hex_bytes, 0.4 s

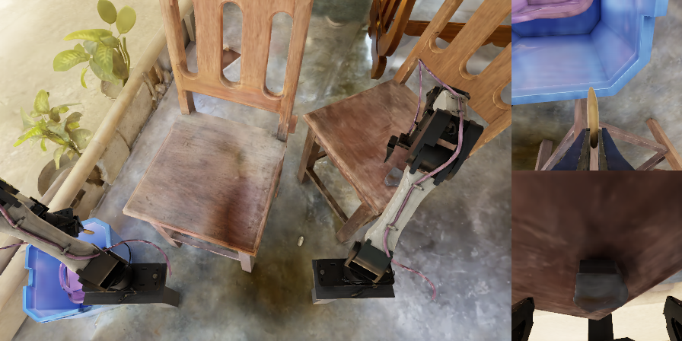R 456 822 458, -19 93 -31, 85 0 -53, 89. L -591 972 299, 8 98 16, -26 -14 96, 5. Camera 1367, 0 88 47, 100 0 0

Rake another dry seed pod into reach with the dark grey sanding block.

80080080080080080000C80B8087FD7F18087F5FFF
